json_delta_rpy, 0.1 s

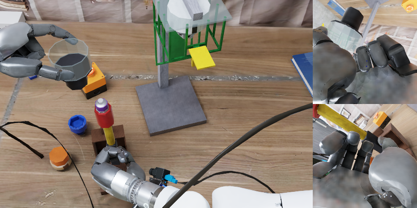R 430 139 128, 97 16 -17, 15 -99 -8, 17, tips -44 -147 236, -46 -177 238, -11 -127 172, 11 -127 167, 23 -134 139. L 453 199 402, 9 -70 -71, 99 13 0, 69, tips -82 127 220, -84 213 220, -32 148 127, -13 150 125, 2 166 111. Camera -5 -6 892, 60 6 -80, 7 -100 -2

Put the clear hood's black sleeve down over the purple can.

{"right": {"grip": 0.00}, "left": {"position": {"x": -2.3, "y": -5.5, "z": 0.3}, "rotation": {"roll": 0.0, "pitch": 0.0, "yaw": -0.6}, "grip": 0.53}}
